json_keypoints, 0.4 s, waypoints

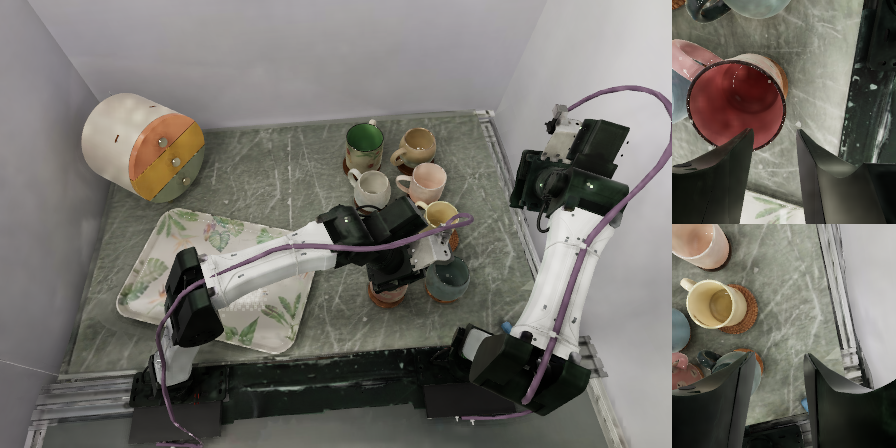R 256 -422 284, 68 -16 -72, -24 -97 -1, 39. L 154 -161 166, 3 -52 -85, -100 -6 0, 34. Camera -140 -40 909, 50 -2 -87, -7 -100 -2
{"right": {"points": [174.9, -402.6, 369.8, 262.9, -393.3, 283.7, 249.1, -450.3, 283.3]}, "left": {"points": [150.3, -98.8, 267.9, 127.6, -162.8, 165.4, 181.2, -159.7, 165.6]}}

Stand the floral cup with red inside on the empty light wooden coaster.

{"right": {"points": [174.2, -402.1, 369.4, 262.2, -392.8, 283.3, 248.3, -449.9, 282.9]}, "left": {"points": [149.5, -23.3, 321.8, 131.6, -101.6, 224.6, 206.6, -82.7, 226.4]}}
